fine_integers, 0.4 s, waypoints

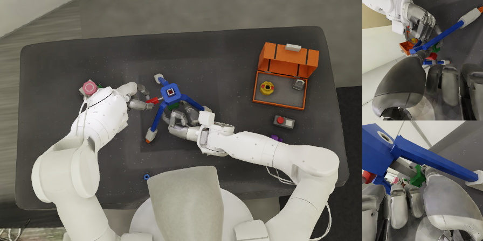R 496 17 122, 96 27 -2, 27 -96 5, 37, tips -50 -75 197, -47 -119 196, -23 -77 97, -4 -81 91, 15 -88 82. L 478 86 205, -21 -62 -75, 80 33 -50, 14, tips -41 86 194, -40 109 194, -21 75 100, -1 76 94, 18 83 84. Camera 75 26 1538, 24 -2 -97, -10 -100 0
49586,1691,12224,-21061,-3494,-20858,3661,-5011,-7474,19676,-4657,-11863,19595,-2311,-7748,9686,-357,-8056,9079,1541,-8762,8195,47807,8551,20549,14034,24472,-10404,1412,-4097,8572,19384,-4026,10872,19363,-2054,7526,10047,-97,7600,9436,1817,8276,8442

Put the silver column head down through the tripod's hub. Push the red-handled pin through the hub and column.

49639,1686,12224,-21061,-3502,-20850,2307,-5012,-7470,19676,-4652,-11851,19592,-2312,-7749,9686,-358,-8057,9078,1541,-8762,8194,48146,7914,20549,13970,24504,-10354,0,-4105,8557,19392,-4015,10839,19349,-2056,7531,10041,-100,7605,9430,1817,8276,8442
